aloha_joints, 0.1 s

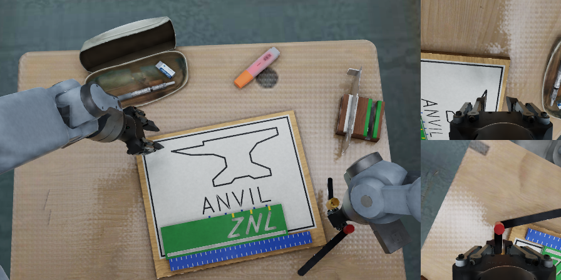R joints 26 40 -104 111 -60 29 -37, 314 -214 65, 4 2 -100, -44 90 0, 14. L joints -33 -58 116 -79 107 -4 -22, 491 141 65, 9 -42 -90, 97 23 -1, 37. Camera 110 50 1324, 28 -1 -96, -4 -100 0
[-0.568, -1.007, 2.028, -1.381, 1.869, -0.078, -0.384, 0.36, 0.445, 0.706, -1.810, 1.940, -1.054, 0.501, -0.641, 0.14]

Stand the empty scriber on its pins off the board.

[-0.580, -0.991, 2.007, -1.496, 1.894, -0.147, -0.325, 0.41, 0.470, 0.628, -1.869, 1.943, -1.234, 0.554, -0.510, 0.00]
